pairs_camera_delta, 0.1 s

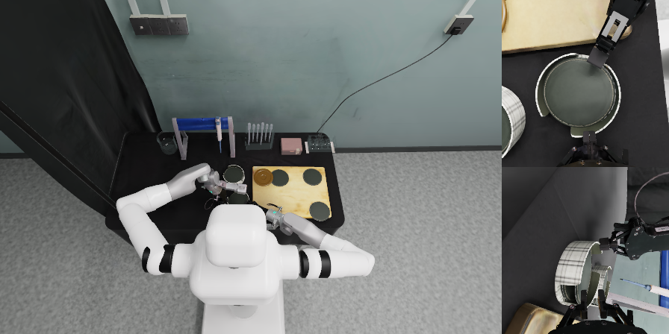R -17 188 1352, -76 -27 59, -31 -65 -69, 15. L -127 172 1375, 26 49 83, -8 87 -48, 0. Camera 1329, 2 -49 -87

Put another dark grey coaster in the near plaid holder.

R: position x=+37 y=+8 z=-27 rotation rx=-0.1 ry=+0.9 rz=+1.4 grip=+1 | L: position x=-1 y=+3 z=+4 rotation rx=-0.1 ry=-0.2 rz=+0.2
